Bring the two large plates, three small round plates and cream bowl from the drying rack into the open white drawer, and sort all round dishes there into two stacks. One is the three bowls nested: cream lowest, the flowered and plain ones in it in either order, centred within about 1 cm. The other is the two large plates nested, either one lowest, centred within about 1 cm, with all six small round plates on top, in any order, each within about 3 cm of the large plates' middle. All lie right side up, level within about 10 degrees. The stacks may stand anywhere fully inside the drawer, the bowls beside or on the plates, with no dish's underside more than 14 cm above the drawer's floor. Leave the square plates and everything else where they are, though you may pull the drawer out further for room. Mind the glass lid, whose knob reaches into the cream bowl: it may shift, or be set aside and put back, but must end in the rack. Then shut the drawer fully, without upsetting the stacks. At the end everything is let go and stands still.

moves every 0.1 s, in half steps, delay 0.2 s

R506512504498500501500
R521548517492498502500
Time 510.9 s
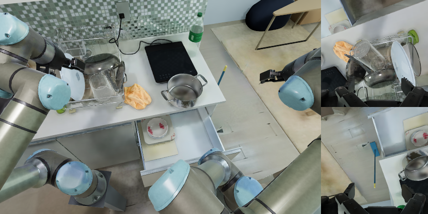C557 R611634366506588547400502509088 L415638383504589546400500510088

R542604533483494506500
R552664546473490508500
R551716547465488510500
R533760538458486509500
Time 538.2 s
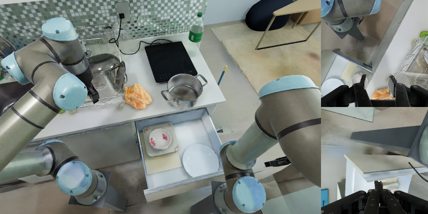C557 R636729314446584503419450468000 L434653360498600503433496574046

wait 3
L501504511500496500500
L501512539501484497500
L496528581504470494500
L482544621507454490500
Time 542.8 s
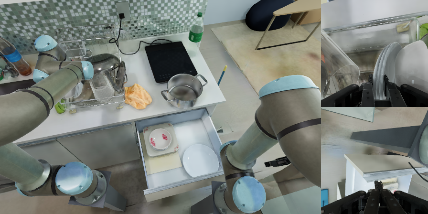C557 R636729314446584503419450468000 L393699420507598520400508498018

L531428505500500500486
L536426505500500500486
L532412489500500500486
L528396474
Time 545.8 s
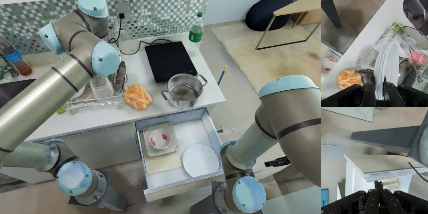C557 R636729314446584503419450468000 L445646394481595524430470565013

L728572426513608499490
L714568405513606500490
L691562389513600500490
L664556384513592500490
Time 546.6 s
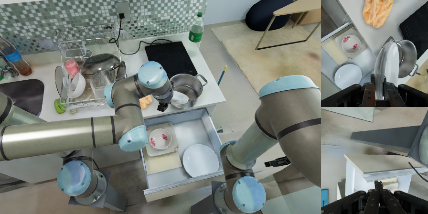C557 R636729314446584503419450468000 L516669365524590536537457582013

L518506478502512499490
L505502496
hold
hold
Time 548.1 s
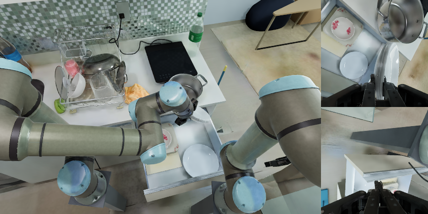C557 R636729314446584503419450468000 L541685356535590527561456566013

L615652506497538499490
L606670506498538496490
L596684506497540495490
L579694503499542494490
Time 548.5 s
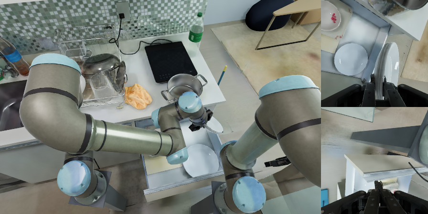C557 R636729314446584503419450468000 L562709357540590517574457551013

L560702501501542493490
L538706496502542490490
L519706493502540490490
L499700489504540489490
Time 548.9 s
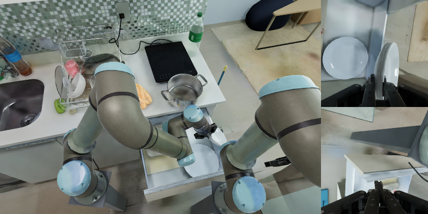C557 R636729314446584503419450468000 L576745357547588505583453531013

L482690484506536489490
L467674480505534487490
L457656478503530488490
L451636476504528489490
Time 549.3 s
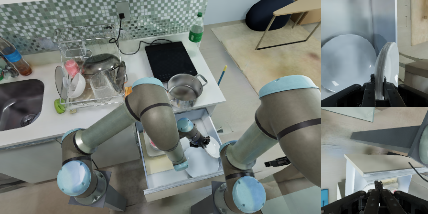C557 R636729314446584503419450468000 L575780355554584495584447509013

L451614476504524489490
L454592477505520491490
L464566484503514492490
L477540489501508497490
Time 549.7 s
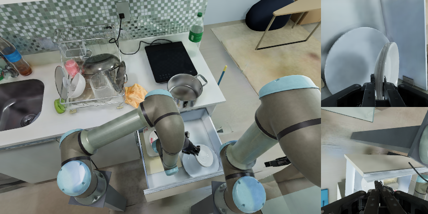C557 R636729314446584503419450468000 L567804351558581488581441494013

L491516495
L499504498
hold
hold
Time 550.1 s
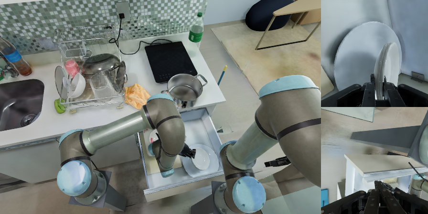C557 R636729314446584503419450468000 L563811349559579486579439489013

hold
L506512499
L512522501
L516530501501500497490
L516524501
L516524501
L516524501
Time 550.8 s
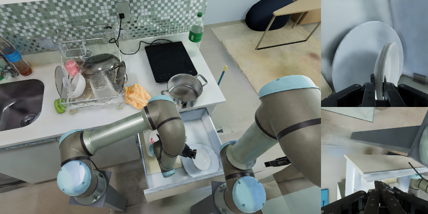C557 R636729314446584503419450468000 L565815349560579486578439489013

L516532501500498500490
L513524500
L509524500
L506522499
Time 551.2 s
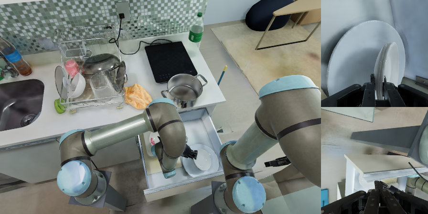C557 R636729314446584503419450468000 L568819350560579486578438489013

L502526499
L497522499
L490524498
L487526500
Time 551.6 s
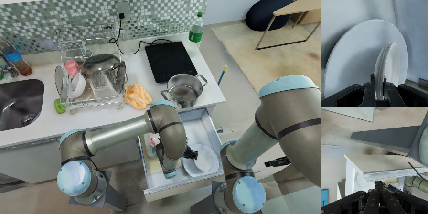C557 R636729314446584503419450468000 L569823350561578487578438489014

L485528500
L483528501
L487520500501500502519
L491514500501500502518
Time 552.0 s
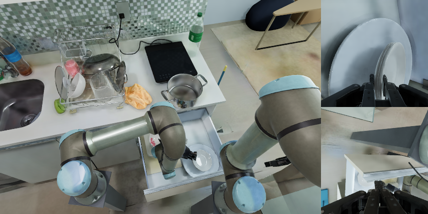C557 R636729314446584503419450468000 L568826350561578486578438489017

L493508499501500502517
L497504499500500500508
hold
hold
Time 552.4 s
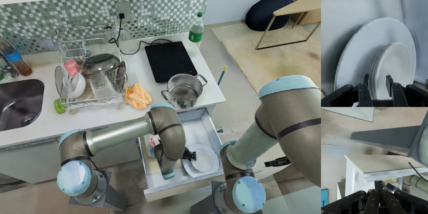C557 R636729314446584503419450468000 L566828350561579487578438489035

hold
hold
hold
hold
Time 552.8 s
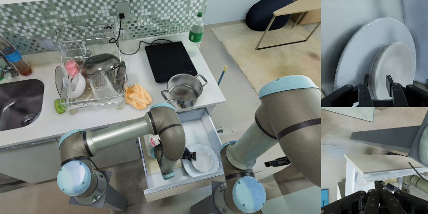C557 R636729314446584503419450468000 L566828350561578487578438489035

hold
L486482502
L471464505
L454438506500496504500
L452426507501492506500
L442408503501486513500
L436398501502480514500
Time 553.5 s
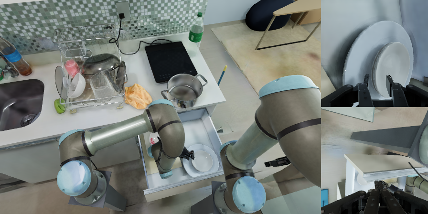C557 R636729314446584503419450468000 L561821351560579487579439490035

L432390496502478519500
L432392496502476519500
L430390497500476520500
L428392498500474518500
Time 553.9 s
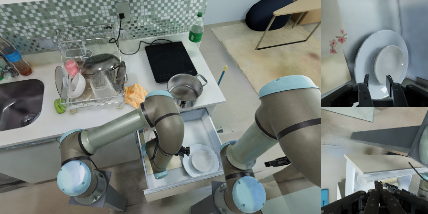C557 R636729314446584503419450468000 L549803351553585495585447500035

L429390500499472516500
L429392500499470516500
L428392501498468514500
L425394500498466514500
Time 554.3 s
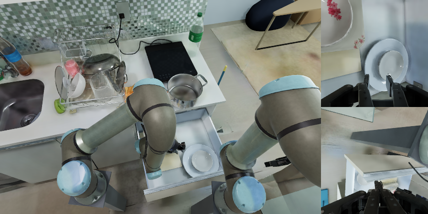C557 R636729314446584503419450468000 L536784351543590503589457514035

L424394502496462511500
L424394502496460511500
L423398505493458508500
L423400505493458508500
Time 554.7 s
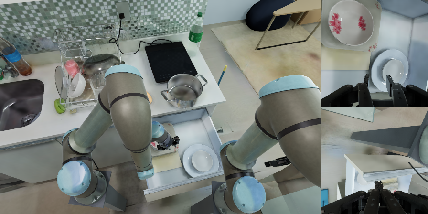C557 R636729314446584503419450468000 L521762351533594510586466538035

L426406508493458503500
L428408507493458503500
L429414509493456503500
L429412509493456503500
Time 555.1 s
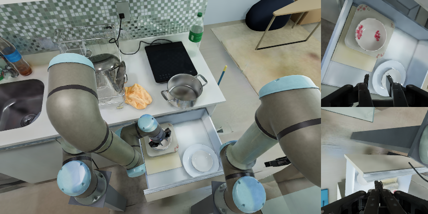C557 R636729314446584503419450468000 L509747352527595513576470558035

L429414509495456503500
L428414507494458501500
L428416507492456502500
L431414508492456502500
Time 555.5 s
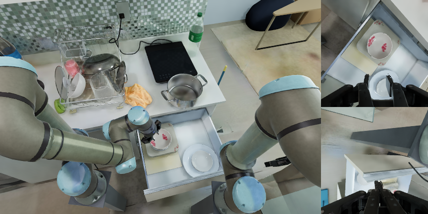C557 R636729314446584503419450468000 L496731353521596516557475578035

L433412507492456502500
L431412508493458503500
L431414508493456503500
L431414508493456503500
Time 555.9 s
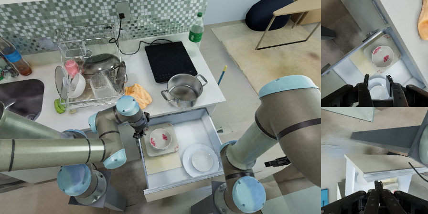C557 R636729314446584503419450468000 L484715354516598516534480592035

L431414508494456501500
L431412508494458501500
L430414506494458501500
L430414506492456502500
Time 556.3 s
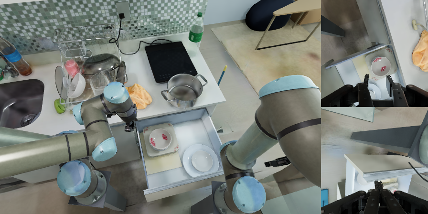C557 R636729314446584503419450468000 L471700356510598515508484598035

L430414506492456502500
L430414506492456502500
L430414506493458503500
L430414506493456503500
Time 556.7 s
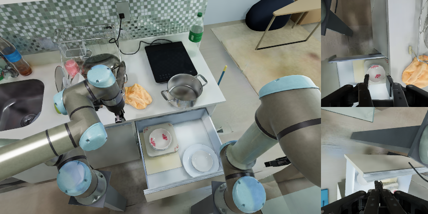C557 R636729314446584503419450468000 L459684357505599512481489598035

L430414506493456503500
L430414506492456502500
L432416505492458502500
L434418504492458502500
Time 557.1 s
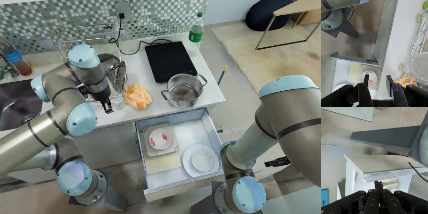C557 R636729314446584503419450468000 L446669358500600508455493589035

L446434503495466503500
L457448502496474502500
L478474501498486501500
L489488501498494501500
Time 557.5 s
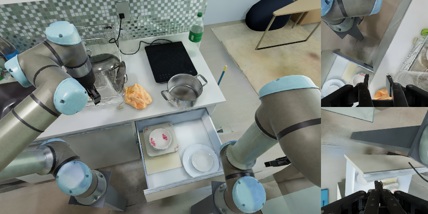C557 R636729314446584503419450468000 L435655359498600504435496576035

hold
hold
hold
hold
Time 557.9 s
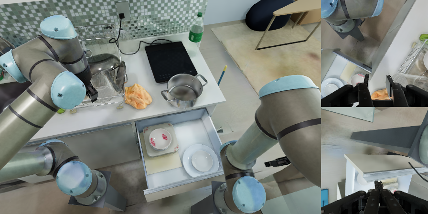C557 R636729314446584503419450468000 L434652359497600503432496573035

L499502507499498498500
L503510530499490494500
L505522564497478488500
L500538599497466484500
L480554628497458479500
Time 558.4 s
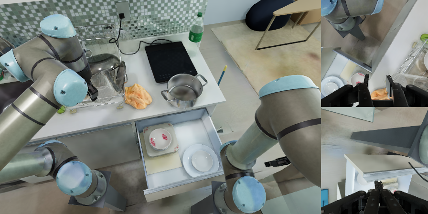C557 R636729314446584503419450468000 L434653362500600502429498571035

L454568652500452476500
L421582661501450473500
L390592657503448472500
L364594643507452472500
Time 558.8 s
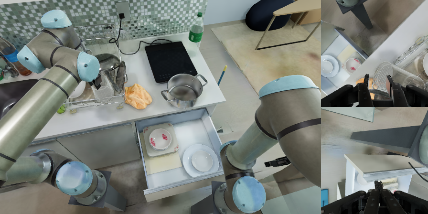C557 R636729314446584503419450468000 L429663386512599502414510549035

L352592618509454476500
L354582590509462482500
L378568559507470488500
L419544534505482491500
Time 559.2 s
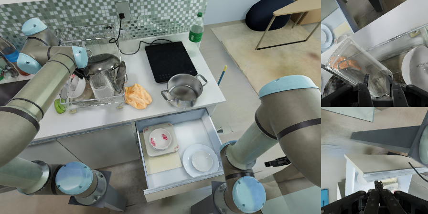C557 R636729314446584503419450468000 L402682412527595514405524520035

L465520514502492495500
L493504503
hold
hold
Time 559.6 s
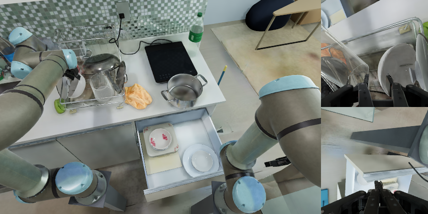C557 R636729314446584503419450468000 L392687417530594518405528513035

hold
L503512501
L505524502
L508534503501498502500
L508534503
L506534504
L504534503
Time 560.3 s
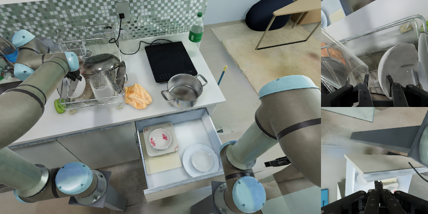C557 R636729314446584503419450468000 L393691417529594519405527512035

L504534503
L506534504
L505528502
L504528503
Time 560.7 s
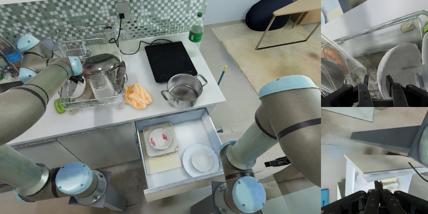C557 R636729314446584503419450468000 L393697418529594519404527512035

L504528503
L504522503500500500465
L503510501500500500465
L500504500500500500468
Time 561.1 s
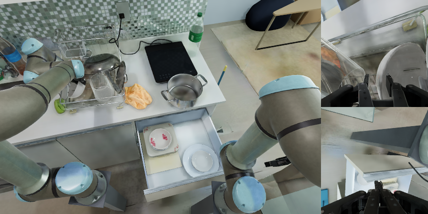C557 R636729314446584503419450468000 L394701419529594519404527512034

L500502500500498500483
L500502500500500500492
L500502500500500500492
L501502497500500500492
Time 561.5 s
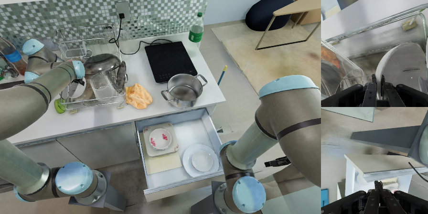C557 R636729314446584503419450468000 L394702419529594519404527512009

hold
hold
hold
hold
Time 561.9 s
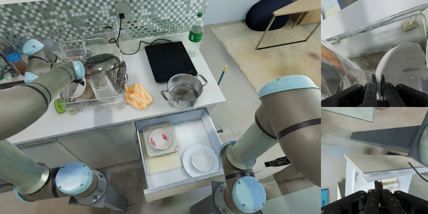C557 R636729314446584503419450468000 L394702419529594519404527512009

L500492496499506494492
L500484491500512487492
L498466492505514478492
L495456494506510475493
L496444497509506472493
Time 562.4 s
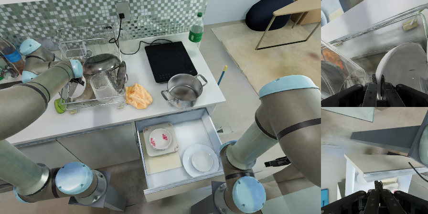C557 R636729314446584503419450468000 L395700418535592518407532516007

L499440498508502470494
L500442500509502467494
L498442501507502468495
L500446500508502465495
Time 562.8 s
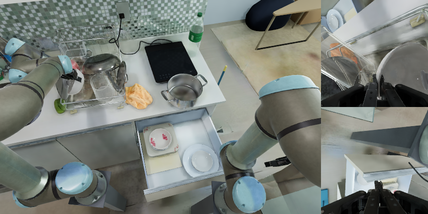C557 R636729314446584503419450468000 L395691417551583521415547521005

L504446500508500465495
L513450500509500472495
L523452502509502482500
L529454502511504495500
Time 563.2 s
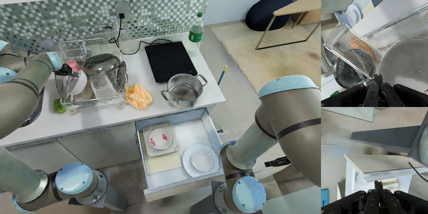C557 R636729314446584503419450468000 L395681417568569524427563525000

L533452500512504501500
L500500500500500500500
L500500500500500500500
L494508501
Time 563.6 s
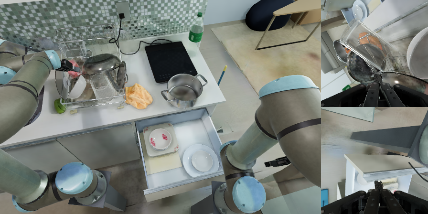C557 R636729314446584503419450468000 L400672417571565527430564530000

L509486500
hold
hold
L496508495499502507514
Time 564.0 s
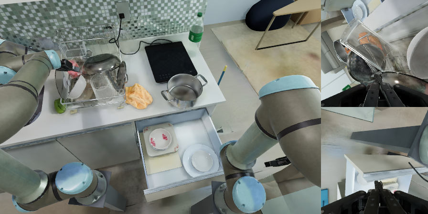C557 R636729314446584503419450468000 L400673417571565527430565530000

L492516493498504514505
L488522488496508524512
L486522489496508524500
L486520489498508523508
